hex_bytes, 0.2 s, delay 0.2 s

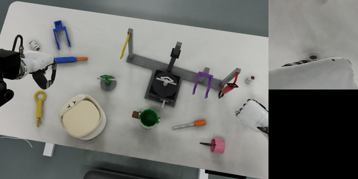R 410 950 142, 9 100 -2, -70 8 71, 22, tips -42 131 183, -42 174 195, -48 131 147, -67 136 137, -87 143 130. L -244 755 224, 26 91 -33, 14 30 94, 0, tips 18 121 194, 17 161 197, 28 130 154, 49 134 149, 71 139 144. Camera 967, 0 97 26, 100 0 0

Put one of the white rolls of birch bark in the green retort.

7EE80F74B7F57F77FCF388008008008008008008008008008008008008008008008008047FC800800800FFF800800800800800800800800800800800800800800800
